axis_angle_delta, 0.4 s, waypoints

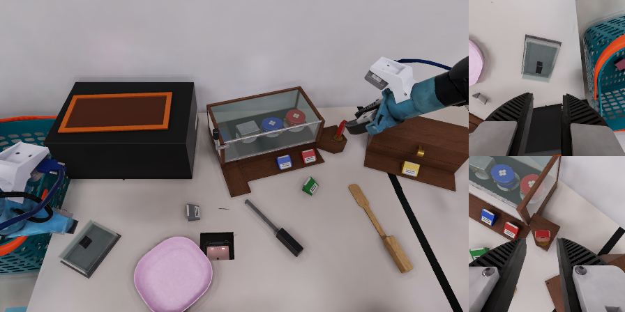R 467 -292 267, 45 42 -79, 68 -73 0, 37. L 243 305 280, 34 -6 -94, 28 96 4, 35. Camera -15 15 752, 63 -4 -77, -6 -100 0

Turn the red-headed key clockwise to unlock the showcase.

right position: 0.9 1.5 -3.6; rotation: 0.00 -0.31 0.95 0.7; gripper: 3.4
left position: 0.0 0.0 0.0; rotation: 0.12 -0.66 -0.74 0.1; gripper: 3.6
